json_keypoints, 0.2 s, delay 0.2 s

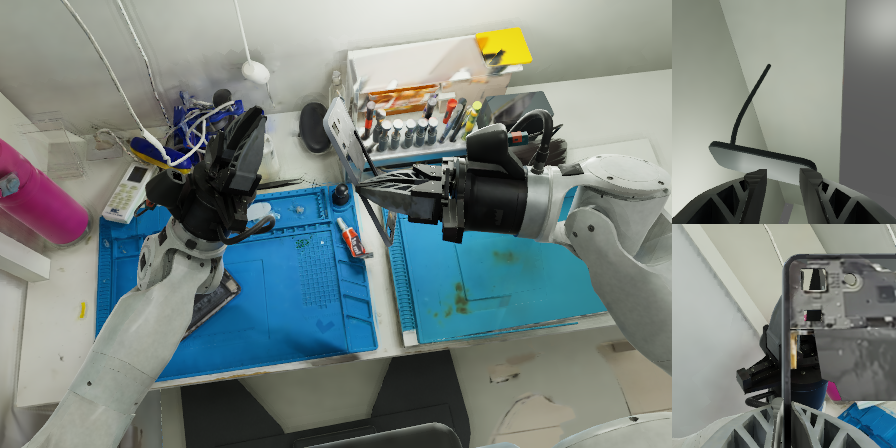R 322 -88 334, 29 95 -8, 78 -29 -55, 4. L 413 21 364, 33 -56 76, -94 -16 29, 17. Camera 99 -12 834, 36 -6 -93, -16 -99 0
{"right": {"points": [286.8, -202.2, 343.7, 312.8, -84.5, 340.9, 331.3, -91.3, 327.9]}, "left": {"points": [373.1, 88.7, 272.3, 395.1, 18.6, 368.9, 429.9, 24.3, 358.1]}}

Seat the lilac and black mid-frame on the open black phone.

{"right": {"points": [296.2, -190.1, 332.1, 317.4, -71.7, 326.4, 333.0, -76.8, 314.9]}, "left": {"points": [367.7, 100.2, 274.3, 395.8, 36.3, 373.7, 430.6, 45.5, 362.6]}}
